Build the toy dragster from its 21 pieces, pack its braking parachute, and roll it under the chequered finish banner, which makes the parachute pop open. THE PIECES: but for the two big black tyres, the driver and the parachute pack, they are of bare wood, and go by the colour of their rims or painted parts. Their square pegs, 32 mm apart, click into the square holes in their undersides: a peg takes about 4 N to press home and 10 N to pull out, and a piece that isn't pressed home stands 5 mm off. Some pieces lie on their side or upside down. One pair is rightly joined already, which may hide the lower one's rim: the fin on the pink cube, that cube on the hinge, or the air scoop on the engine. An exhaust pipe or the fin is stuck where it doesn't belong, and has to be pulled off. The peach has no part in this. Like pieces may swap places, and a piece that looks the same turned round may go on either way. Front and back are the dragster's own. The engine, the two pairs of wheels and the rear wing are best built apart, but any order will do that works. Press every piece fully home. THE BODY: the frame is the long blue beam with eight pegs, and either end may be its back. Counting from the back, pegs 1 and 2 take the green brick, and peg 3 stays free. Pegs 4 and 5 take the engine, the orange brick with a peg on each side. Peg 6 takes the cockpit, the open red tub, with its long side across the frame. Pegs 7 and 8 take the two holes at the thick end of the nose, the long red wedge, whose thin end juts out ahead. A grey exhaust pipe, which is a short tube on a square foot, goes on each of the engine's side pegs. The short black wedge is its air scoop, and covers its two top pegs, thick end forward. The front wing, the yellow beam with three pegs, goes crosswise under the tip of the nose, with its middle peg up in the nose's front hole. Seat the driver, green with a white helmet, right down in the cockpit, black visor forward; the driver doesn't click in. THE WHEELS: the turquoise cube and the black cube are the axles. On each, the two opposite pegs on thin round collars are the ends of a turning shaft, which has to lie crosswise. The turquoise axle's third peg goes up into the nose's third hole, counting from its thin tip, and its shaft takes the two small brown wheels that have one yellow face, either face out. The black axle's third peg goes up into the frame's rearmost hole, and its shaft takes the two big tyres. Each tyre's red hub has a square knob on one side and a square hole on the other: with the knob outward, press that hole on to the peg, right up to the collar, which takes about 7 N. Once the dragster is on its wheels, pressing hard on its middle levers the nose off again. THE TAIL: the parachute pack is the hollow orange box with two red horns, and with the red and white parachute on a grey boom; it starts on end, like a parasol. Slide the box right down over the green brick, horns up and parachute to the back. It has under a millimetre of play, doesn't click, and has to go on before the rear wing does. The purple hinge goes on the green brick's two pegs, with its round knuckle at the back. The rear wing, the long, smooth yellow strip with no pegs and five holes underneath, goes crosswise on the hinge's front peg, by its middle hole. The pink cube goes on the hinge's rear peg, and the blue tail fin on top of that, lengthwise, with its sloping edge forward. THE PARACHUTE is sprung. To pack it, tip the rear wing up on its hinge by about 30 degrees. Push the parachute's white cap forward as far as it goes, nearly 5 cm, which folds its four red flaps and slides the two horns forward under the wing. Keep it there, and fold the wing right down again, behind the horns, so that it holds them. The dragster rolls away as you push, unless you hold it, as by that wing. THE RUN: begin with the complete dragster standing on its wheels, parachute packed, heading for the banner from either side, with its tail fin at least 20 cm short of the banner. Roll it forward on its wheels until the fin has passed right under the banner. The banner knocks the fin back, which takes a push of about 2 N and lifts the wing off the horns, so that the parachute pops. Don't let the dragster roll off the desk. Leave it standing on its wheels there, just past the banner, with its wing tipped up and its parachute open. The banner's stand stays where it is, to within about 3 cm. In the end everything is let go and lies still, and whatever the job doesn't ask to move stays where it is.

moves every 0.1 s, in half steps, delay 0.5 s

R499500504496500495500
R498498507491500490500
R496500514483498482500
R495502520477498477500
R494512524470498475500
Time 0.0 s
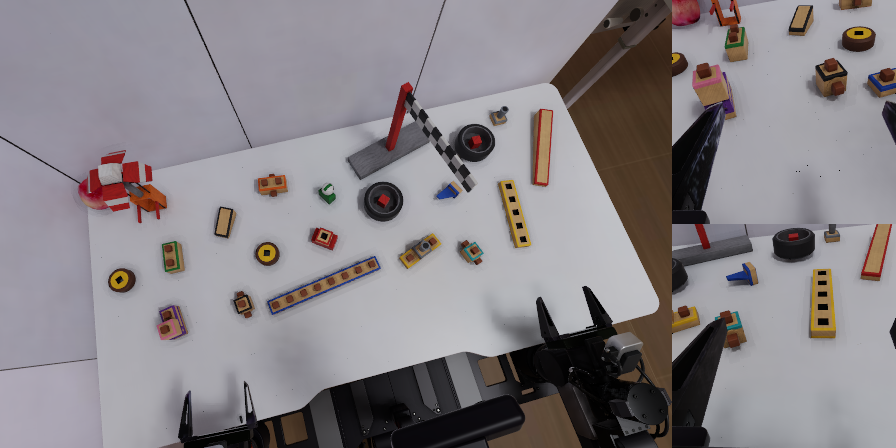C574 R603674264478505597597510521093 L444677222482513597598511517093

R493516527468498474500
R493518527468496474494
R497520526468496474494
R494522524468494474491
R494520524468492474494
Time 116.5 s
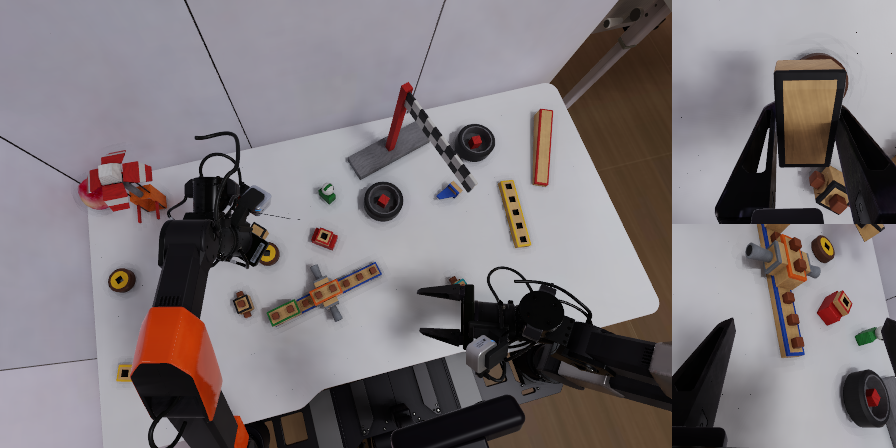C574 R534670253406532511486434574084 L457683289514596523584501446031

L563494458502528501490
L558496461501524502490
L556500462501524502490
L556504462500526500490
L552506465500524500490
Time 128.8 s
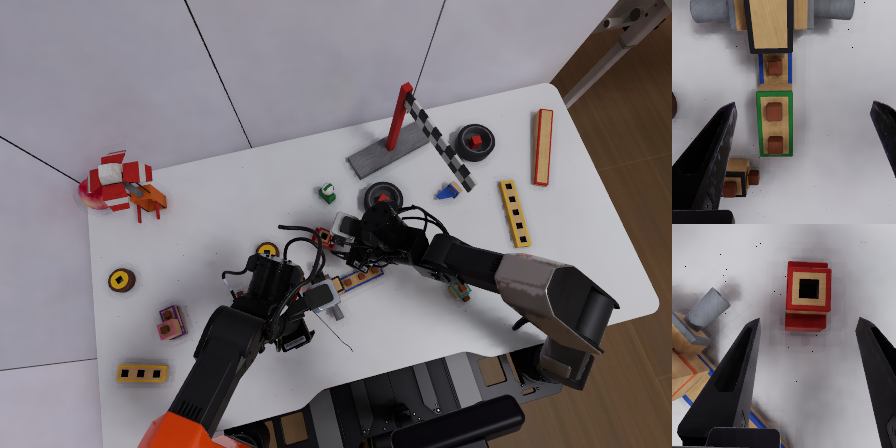C574 R497687292433570526534498594054 L482679255526596514543501410079

R497512503
R499508502
R499506502
R500506500
R500508500
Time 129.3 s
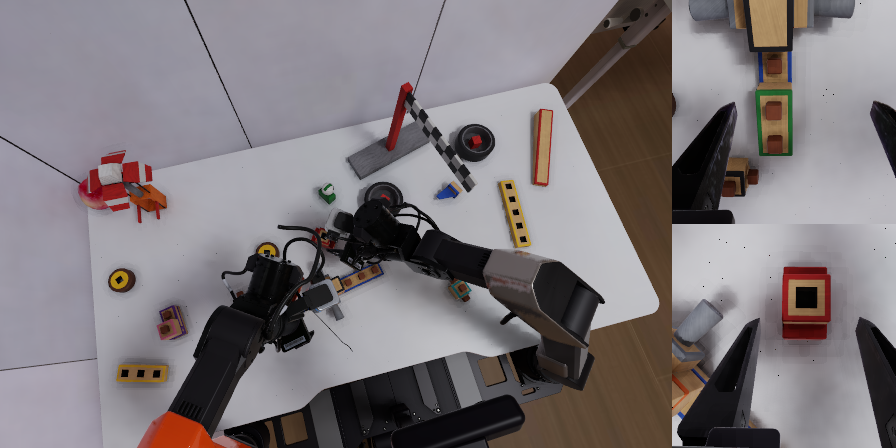C574 R495690293435571525536501593054 L482679255526596514543501410079

R500506500
R500504500
hold
hold
hold
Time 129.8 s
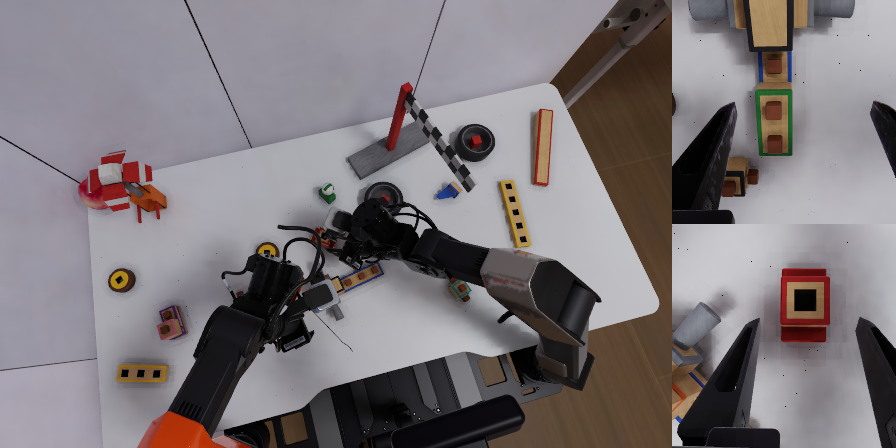C574 R494690293435572525536501593054 L482679254526596514543501410079

R490514503501498502500 L499496504501496496500
R482526503501496504500 L500494508502490491500
R478546502 L497490511503484482500
R477560498 L497484513504480476500
R482552497 L492480515503476474500
R486544496 L490480517503476472500
R491518496500498500460 L490480515503476472495
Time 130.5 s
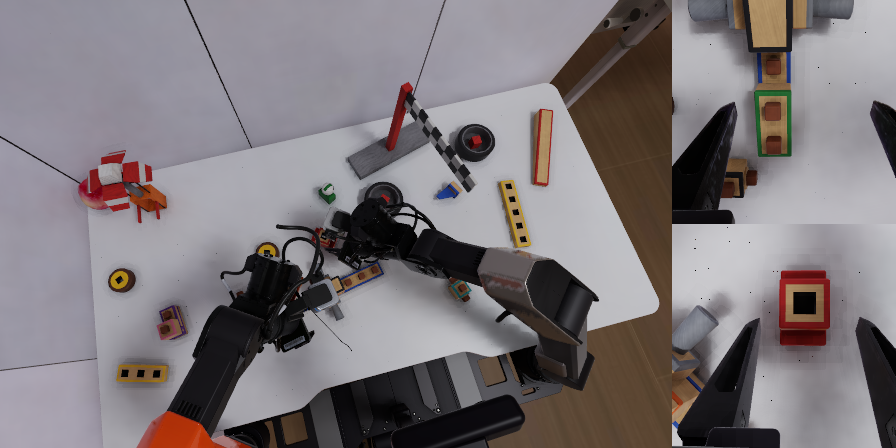C574 R493692294434571525537501593054 L482679255527595514545500411079

R493502496500498500460 L490480515503476472495
R495494495501498502460 L490480517503476472494
R495494495502498501469 L490480517503476472500
R496496495502500499469 L490480517503476472500
R496496495500500500469 L490480515503476472500
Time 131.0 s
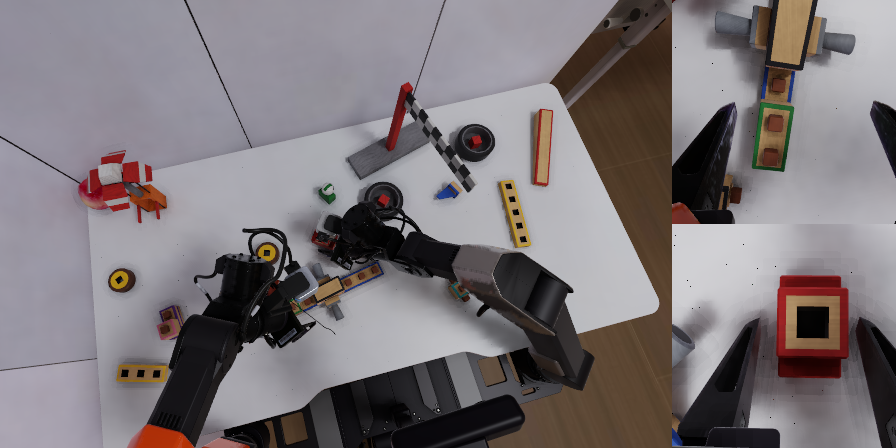C574 R490701295434571524536502593047 L481675258545587521559489420078

R496476493 L490480517503476472500
R496454495 L492480517503476472500
R495444497491502507490 L495482518503476474495
R495438497482506511490 L494482516503476474495
R497448497475510513490 L497484518505478472500
